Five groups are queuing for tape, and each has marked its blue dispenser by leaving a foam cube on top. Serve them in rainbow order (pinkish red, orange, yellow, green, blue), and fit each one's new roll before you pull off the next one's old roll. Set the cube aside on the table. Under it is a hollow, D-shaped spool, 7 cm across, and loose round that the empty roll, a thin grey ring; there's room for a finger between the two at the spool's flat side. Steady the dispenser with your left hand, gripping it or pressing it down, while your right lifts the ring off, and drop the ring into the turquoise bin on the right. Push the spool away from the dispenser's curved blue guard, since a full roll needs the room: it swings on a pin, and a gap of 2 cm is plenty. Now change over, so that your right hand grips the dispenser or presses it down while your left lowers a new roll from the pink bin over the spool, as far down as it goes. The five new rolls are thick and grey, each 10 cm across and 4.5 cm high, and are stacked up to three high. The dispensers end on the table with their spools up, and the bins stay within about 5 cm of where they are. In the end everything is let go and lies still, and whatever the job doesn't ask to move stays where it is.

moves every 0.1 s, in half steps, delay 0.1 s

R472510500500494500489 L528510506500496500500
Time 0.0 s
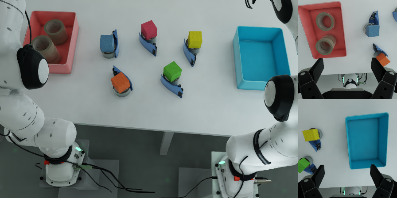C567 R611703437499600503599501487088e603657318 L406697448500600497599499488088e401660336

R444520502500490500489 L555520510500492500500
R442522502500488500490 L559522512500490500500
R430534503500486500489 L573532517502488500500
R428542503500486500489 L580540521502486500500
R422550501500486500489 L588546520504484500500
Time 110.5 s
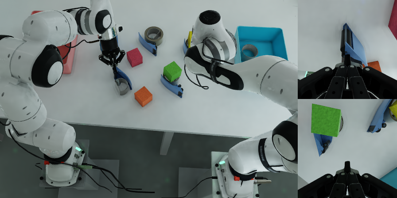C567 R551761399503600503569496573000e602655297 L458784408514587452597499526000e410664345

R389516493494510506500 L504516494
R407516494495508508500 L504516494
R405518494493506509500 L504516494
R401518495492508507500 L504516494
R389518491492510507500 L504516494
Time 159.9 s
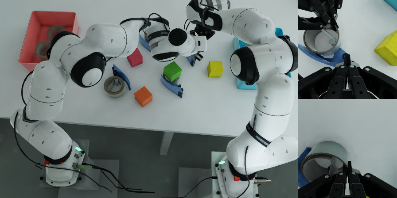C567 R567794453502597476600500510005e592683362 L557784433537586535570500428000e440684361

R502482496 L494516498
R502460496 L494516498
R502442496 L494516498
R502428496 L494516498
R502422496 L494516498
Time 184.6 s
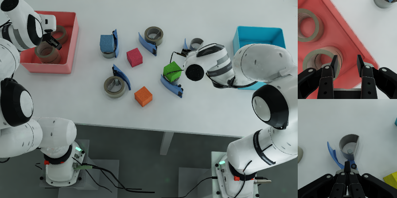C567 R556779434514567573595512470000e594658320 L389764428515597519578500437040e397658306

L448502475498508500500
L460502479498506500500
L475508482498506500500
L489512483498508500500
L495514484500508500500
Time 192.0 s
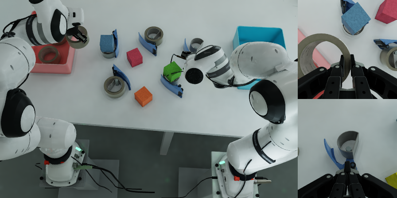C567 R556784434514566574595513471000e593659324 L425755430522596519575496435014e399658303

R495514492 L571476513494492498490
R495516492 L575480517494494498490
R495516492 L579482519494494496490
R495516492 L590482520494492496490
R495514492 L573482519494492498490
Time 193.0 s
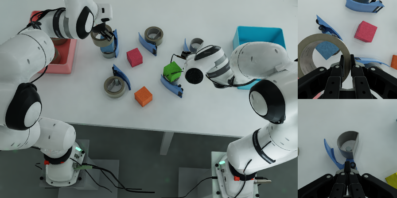C567 R556784434514566574595513471000e593659324 L454753432524596516576492436014e403657312

R495516492 L582486525496492496490
R495516492 L594484526496492496490
R495516492 L578484523496492498490
R495516492 L580486525498494498490
R495516492 L580488527498492498490
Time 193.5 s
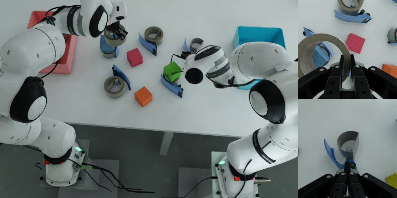C567 R556784434514566574595513471000e593659324 L469753433526595515576489436014e406658319

R495516492 L590488528498492498490
R495516492 L572488525498492500490
R495514492 L574488527498494502490
R495516492 L574490531498494502490
R495516492 L584488532500494502490
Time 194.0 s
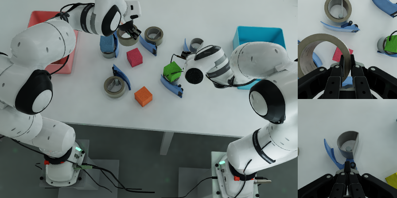C567 R556784434514566574595513471000e593659324 L484753435529595513576486437014e409659326

R495516492 L568488530500494502490
R495514492 L572490531500494502490
R495516492 L576492533500492502490
R495516492 L586492534500492502490
R495516492 L570490531500492502490
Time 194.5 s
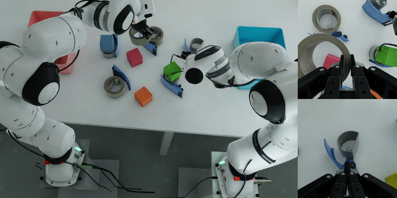C567 R556784434514566574595513471000e593659324 L498754436530595512576484437014e413661334

R495516492 L572492531500494502490
R495516492 L574492535500494502490
R495514492 L585490536500492502490
R495516492 L568488534500492502490
R495516492 L572490533498492502490
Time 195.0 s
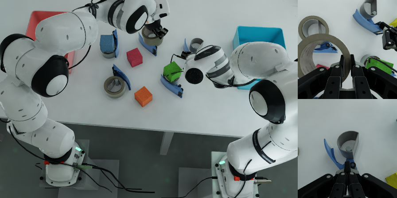C567 R556784434514566574595513471000e593659324 L513756438531594512576483438014e418664343

R495516492 L574492535498492502490
R495516492 L582492535498492502490
R495516492 L564490532498492502490
R495516492 L566492532498492502490
R495516492 L568494534498492504490
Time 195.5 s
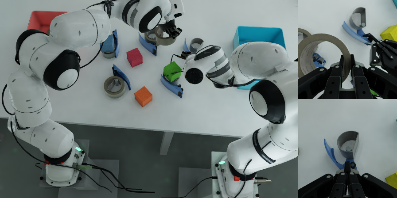C567 R556784434514566574595513471000e593659324 L528758440533594511576481438014e424670351

R495516492 L578494535498492504490
R495516492 L562490532498492504490
R495516492 L565494536498492502490
R495516492 L565496540498492502490
R495516492 L573498543498490504490
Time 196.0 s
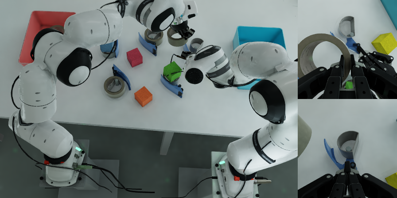C567 R556784434514566574595513471000e593659324 L543760440534594510576479438014e432677358

R495516492 L557494542498490504490
R495516492 L561500544498490504490
R495516492 L563504546500490504490
R495516492 L567506548500490504490
R495516492 L553500547500488504490
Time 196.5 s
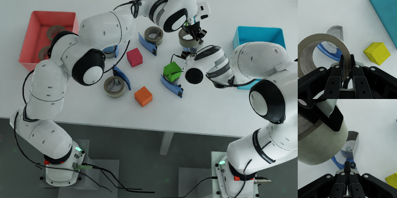C567 R556784434514566574595513471000e593659324 L557763441535593508576477439014e441687363

R495516492 L543506545500488502490
R495516492 L529510548500488504490
R495516492 L517510547502488504490
R495516492 L511506545502488504490
R495516492 L505498542502488504490
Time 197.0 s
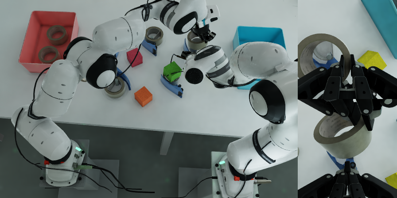C567 R556784434514566574595513471000e593659324 L568769443536593507575476439014e449699366

R495516492 L495496540502488504490
R495516492 L485494539502488506490
R495516492 L478496538502488506490
R495516492 L476496538502488506490
R495516492 L478496538502488506490
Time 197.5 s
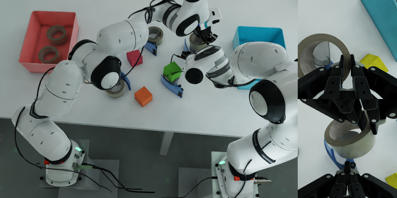C567 R556784434514566574595513471000e593659324 L571773443536593507575475439014e452703367

R495516492 L478496538502488504490
R495516492 L480490537504488504490
R495516492 L480484537504488504490
R495516492 L480484537504488504490
R495514492 L480484537504488504490
R495516492 L480484537504488504490
R495516492 L482484535504488504490
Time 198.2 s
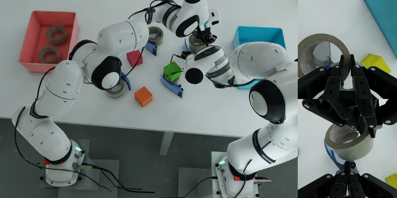C567 R556784434514566574595513471000e593659324 L570775444535593507576476439014e452704368

R495516492 L484484531502490502490
R495516492 L489486521
R495516492 L491492511
R495516492 L494498502
R495516492
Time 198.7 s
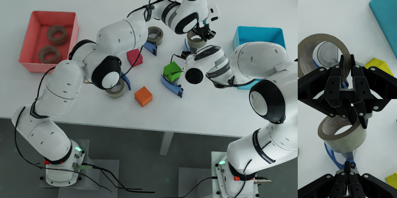C567 R556784434514566574595513471000e593659324 L568773448533594511579478443014e452704368

R495516492 L502502494
R495516492 L502500494
R495516492 L502498496
R495516492
R495516492
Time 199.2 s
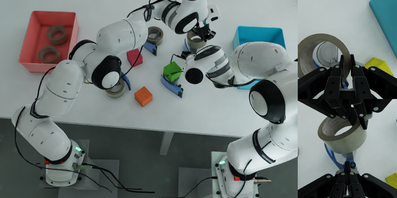C567 R556784434514566574595513471000e593659324 L568773448533594510579478443014e452705368

R495516492
R495516492
R495516492 L502506504500502500490
R495516492 L505510508500504500490
R495516492 L505514508
R495516492 L507518508
R495516492 L506520504
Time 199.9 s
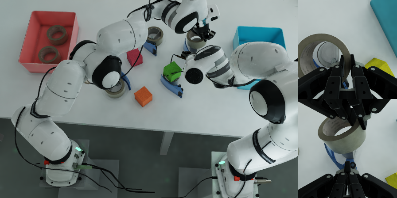C567 R556784434514566574595513471000e593659324 L568774448533594509579478443014e452706369

R495516492 L506520502
R495516492 L506516500
R495516492 L508514501504506498490
R495516492 L510510499504506498490
R495516492 L514506499504504498490
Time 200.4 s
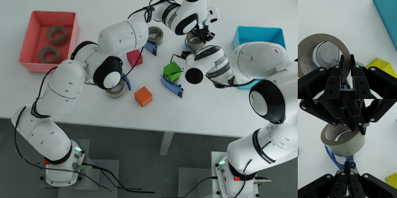C567 R556784434514566574595513471000e593659324 L568778448532594508579478443014e452707369

R495514492 L516506497504504498490
R495516492 L518504497504504498490
R495516492 L518504499504504498490
R495516492 L516504499504504498490
R495516492 L514504499504504498490
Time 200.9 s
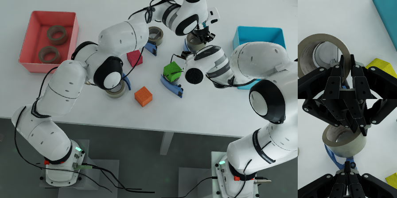C567 R556784434514566574595513471000e593659324 L569778448533594508579478443014e453708369

R495516492 L512504499
R495516492 L512508499
R495514492 L512510499506504500490
R495516492 L510514499506504502490
R495516492 L508516499
